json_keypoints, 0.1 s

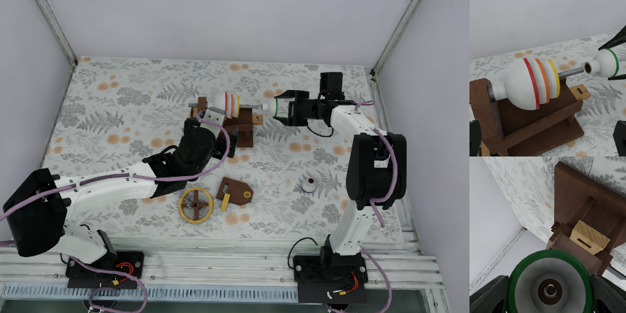R 450 -165 143, 43 73 -53, -79 1 -62, 56. L 320 9 226, 89 -33 -32, -35 -94 0, 91. Camera -188 -18 956, 49 -2 -87, 1 -100 3
{"right": {"points": [398.5, -252.9, 207.1, 479.6, -165.3, 167.0, 419.7, -164.6, 119.9]}, "left": {"points": [213.0, 48.4, 263.9, 300.0, -43.6, 225.6, 339.2, 60.7, 226.1]}}

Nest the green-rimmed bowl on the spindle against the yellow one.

{"right": {"points": [396.3, -247.4, 208.5, 475.2, -160.0, 166.4, 420.4, -159.7, 122.7]}, "left": {"points": [212.8, 48.5, 263.6, 299.9, -43.5, 225.4, 339.0, 60.8, 226.0]}}
